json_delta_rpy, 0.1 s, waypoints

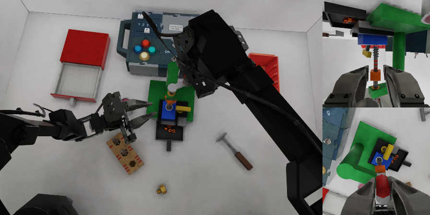R 395 -38 246, 0 -1 -100, -91 -42 1, 18. L 349 55 108, 44 -86 -26, 89 45 -1, 26. Camera 154 16 774, 29 1 -96, 9 -100 1

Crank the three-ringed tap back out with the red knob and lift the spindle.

{"right": {"position": {"x": -0.8, "y": -0.3, "z": -11.1}, "rotation": {"roll": 0.4, "pitch": -0.3, "yaw": -0.2}, "grip": 0.00}, "left": {"position": {"x": -3.1, "y": 3.1, "z": -1.1}, "rotation": {"roll": 1.2, "pitch": 0.6, "yaw": 0.2}, "grip": 0.39}}
